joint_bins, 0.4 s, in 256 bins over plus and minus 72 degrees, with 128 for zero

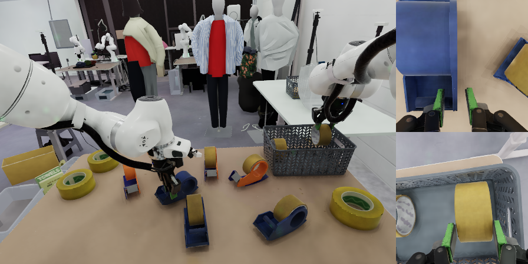R joints 3 20 -14 -99 10 137 -12, 720 -530 156, 32 -2 -95, -4 -100 1, 45. L joints -20 11 -14 -122 3 136 17, 478 84 53, 3 -3 -100, -80 -59 -1, 24. Camera -93 -56 569, 89 5 -45, 2 -100 -7

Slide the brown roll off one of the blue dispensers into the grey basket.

127 132 129 124 130 136 127 183 124 109 124 124 132 121 150 75
